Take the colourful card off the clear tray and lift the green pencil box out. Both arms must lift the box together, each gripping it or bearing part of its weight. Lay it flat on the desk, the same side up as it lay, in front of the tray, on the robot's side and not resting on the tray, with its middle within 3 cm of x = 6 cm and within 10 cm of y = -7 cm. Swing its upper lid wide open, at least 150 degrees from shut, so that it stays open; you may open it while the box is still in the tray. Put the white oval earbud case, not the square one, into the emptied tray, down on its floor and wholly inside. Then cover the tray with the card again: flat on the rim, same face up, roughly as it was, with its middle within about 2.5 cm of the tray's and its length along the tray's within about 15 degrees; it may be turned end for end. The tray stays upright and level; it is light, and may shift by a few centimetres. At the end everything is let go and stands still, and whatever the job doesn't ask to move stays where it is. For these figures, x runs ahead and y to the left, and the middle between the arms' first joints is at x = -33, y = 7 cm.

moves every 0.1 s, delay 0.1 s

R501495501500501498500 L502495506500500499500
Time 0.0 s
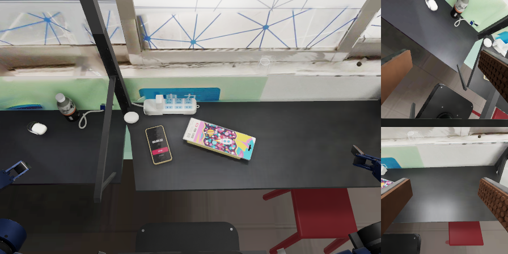C563 R623704337497563578600502501075 L375720321497583555578468554076

R501491502501503495500 L504491510499500498500
R498488505500504489495 L516485518496500496489
R494486507499504485495 L528481526493500493489
R489498507496501482492 L543486529489502492484
R484506507495499482495 L555492530487501490492
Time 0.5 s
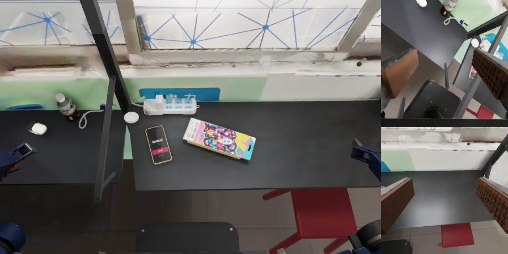C563 R621698341513561578599487494070 L387711334508586550572460557062

R483519506492498482493 L563501527485500490488
R483526506490496482495 L567507526484500489493
R483534506488494481492 L569513524484499490490
R483539507488493481495 L568518522485497491494
R480546509488490481492 L568523520486498492490
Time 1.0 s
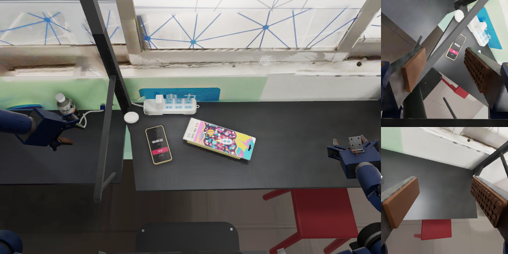C563 R611711345528566569590458504060 L423712350527592529561461569044

R478550511489488481495 L568526519486497492494
R473555513490486482492 L568530518487496492491
R469558514490484483495 L567532517488497493494
R465559512492483485492 L565536515488497494491
R463559511494483487495 L565538515489496494494
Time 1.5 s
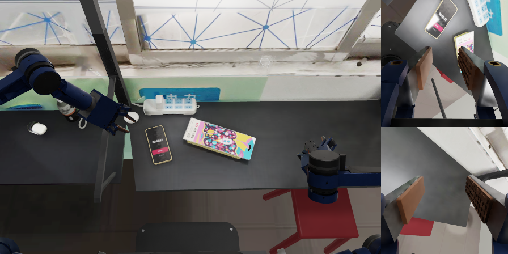C563 R597738354532566568569435531050 L458725364541591512550467580030

R461558509496484488493 L564541514491496494491
R459557507498484490500 L562543513492496494494
R456556503500484490494 L560546512492496495491
R456554501502484490500 L560548512493496495495
R456549496504486490494 L558551512495497495491
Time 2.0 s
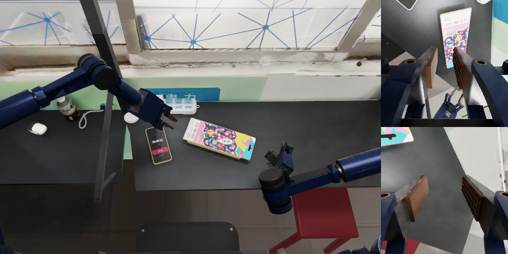C563 R575766360524560577543423546041 L491746375551586506539471588016

R460544493507488490495 L556552512497497496494
R465534489509490489493 L550552510498496497493
R472526485510492488500 L546552509500497497500
R479516483509495488495 L535545507501498498500
R487509482509498489500 L527538504500498499500
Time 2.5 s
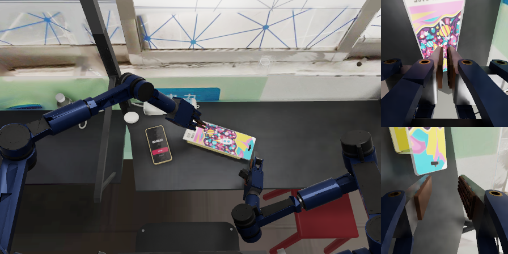C563 R561780358521541589520409537033 L513767384556582509532468589004

R492503486506499493500 L517526502500499500496
R496502489503500496500 L510518497
R498500495 L504510497
R499501497 L501506496
L500504495
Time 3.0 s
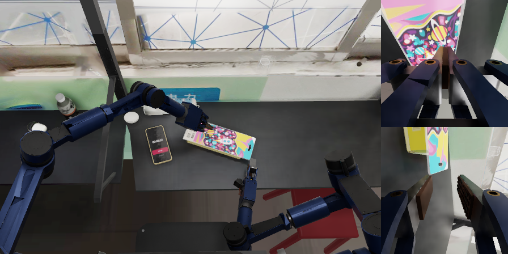C563 R558781353524531592510405529031 L520776387556582512530467589000

L500503495
L500503495
L500504496
L500502497
L500501497
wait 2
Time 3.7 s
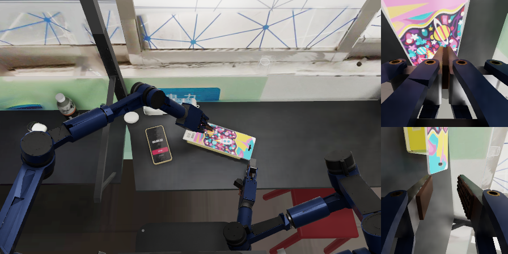C563 R558781353524531592510405529031 L520777386556582511530467590000

hold
R496507503 L502504499
R492514505 L503508497
R491516508 L505513495
R491516511 L506517495
R497510515 L504515495
R502504517 L502511497
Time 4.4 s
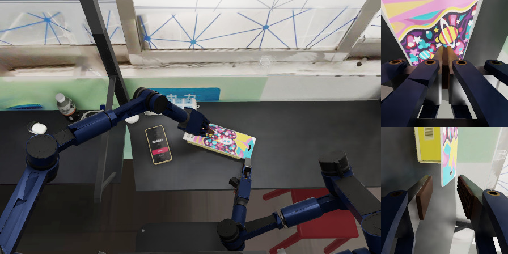C563 R554788358524531592510405529031 L522783384556582510530468590000

R504500516 L501508499
R504500514 L501507499
R502500507 L500504500
R501500502
hold
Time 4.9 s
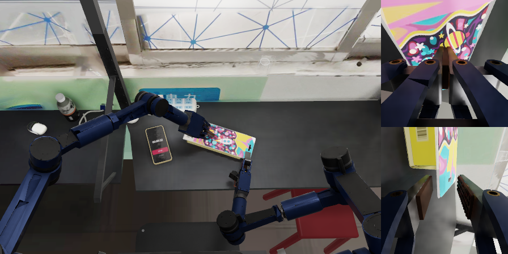C563 R555788363524531592510405529031 L522786384556582511530468590000

hold
hold
hold
L500501499
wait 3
L503501499
L505501498
L506500497
L507500498
L507500498
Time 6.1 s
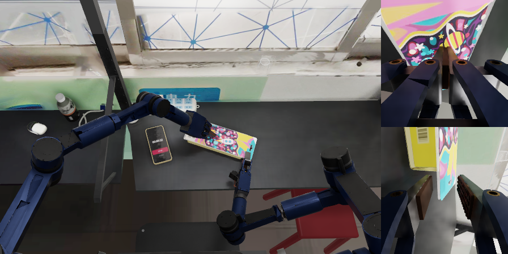C563 R555788363524531592510405529031 L524786384556582511530468590000

L506500497
L505500497
L503500498
L502500499
L503500499
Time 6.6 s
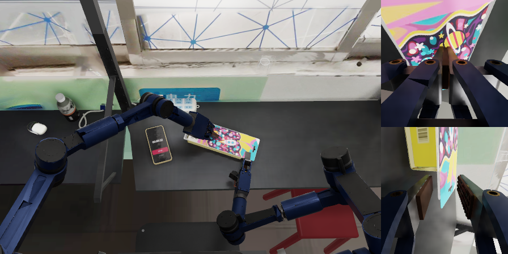C563 R556788363524531592510405529031 L526786383556582511530468590000

L504500498
L504500498
L503500499
L503501498
L502500499
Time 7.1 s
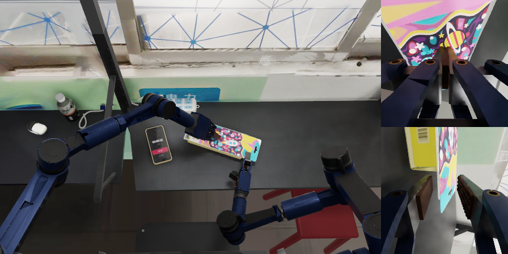C563 R556788363524531592510405529031 L528786382556582511530468590000

L502500499
L503500499
L503500499
L502500499
L501500499
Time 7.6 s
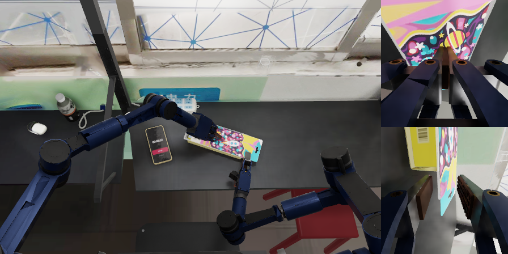C563 R556788363524531592510405529031 L529786382556582511530468590000

L502500499
L502500499
L503500498
L503500499
L502501499
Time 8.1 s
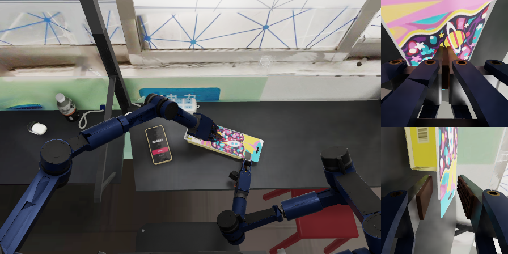C563 R556788363524531592510405529031 L530786381556582511530468590000

hold
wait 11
R507500497 L497490501
R515499494 L495480502
R520500493 L482473504
R522500493 L470470504
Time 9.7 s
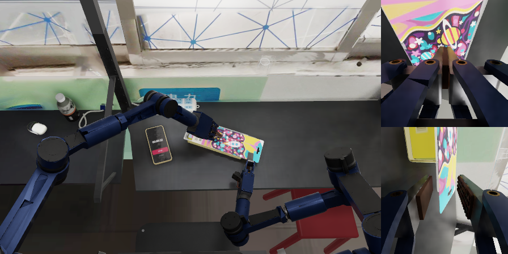C563 R560788362523531592510405529031 L528780381556582510531468590000

R515499495500501500493 L462472507
R508498497500501500493 L461475506
R503497499500500500485 L470483504
R500497499500500500489 L481489503
R500494500500500500485 L492495501
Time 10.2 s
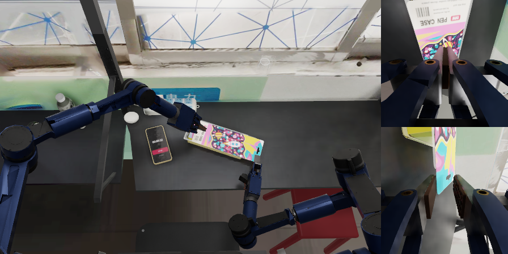C563 R565787360524531592511405529018 L512770382556582511530468590000

R500490501500500500492 L497498502
R501489502500500500490
R501489502
R500490502
R500491501
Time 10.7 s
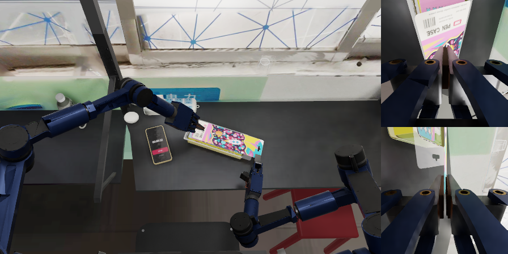C563 R565782361524531592511405529002 L511769383556582511530468590000

R503488498 L503507499
R506484496 L506514498
R520484490501497499499 L508520496
R533485485501495499499 L509522496
R548494479502492499499 L508519496
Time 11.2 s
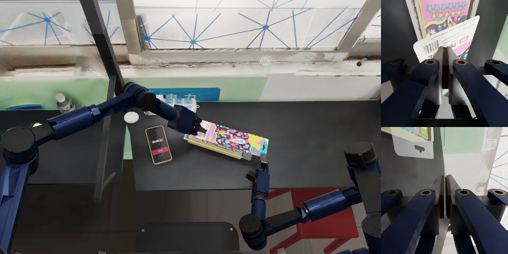C563 R572775357520530593508405529002 L514776382556582511530468590000

R556500476503489500499 L507516496
R563504473503490499498 L503509498
R564503473503490498499 L501503499
R561505472502489497499
R560507473502489497499
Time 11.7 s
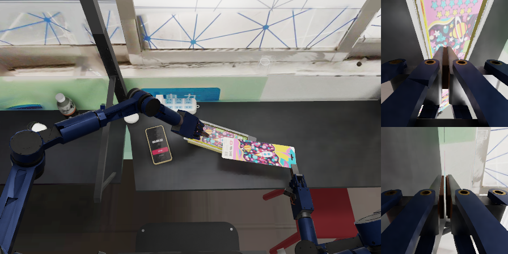C563 R598774346502523597505403523002 L516780381556582510530468590000

R554512477504491497499
R547517479505494497499
R539523481505497499499
R535528484506499499499
R529528486506500499499
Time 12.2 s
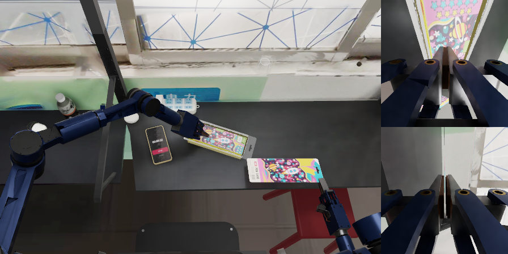C563 R623782336491515598500401515001 L516780381556582510530468590000

R524528487506500500499
R516520491504500500499
R509513494
R505505498
R502501499
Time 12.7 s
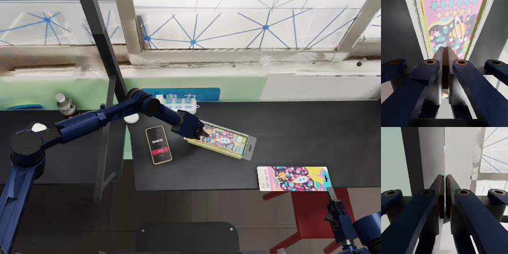C563 R633792332491508599500400508002 L516780381556582510530468590000

R500500500
hold
R500507498501499500499 L501502493500500501500
R500513497501498500499 L503503486500500503500
R499514498 L505505479500500504500
R499511499 L506506476500499504500
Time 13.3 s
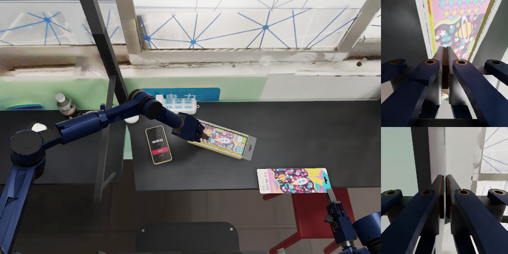C563 R633796331489507599500400507001 L516781377554584511530469590000

R499507499500500500514 L505508478500500504500
R499505500500500500511 L504510481501500504500
R500504500500500500525 L502513487
R500504500500500500517 L501515492
R501502492500500500512 L500515496
